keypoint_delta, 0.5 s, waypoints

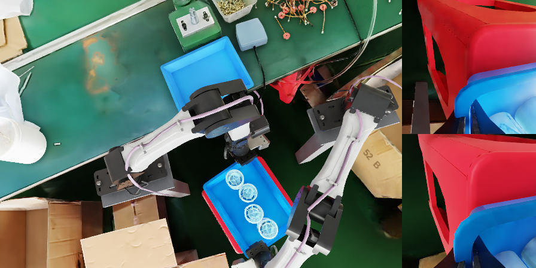R 39 1073 -138, -16 94 30, -52 -34 79, 3. L 6 1064 154, 13 94 -31, 52 -33 -79, 3. Camera 830, -14 96 23, 99 14 0

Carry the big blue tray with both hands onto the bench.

R497458498496498499500502493 L501462500495502503501498497
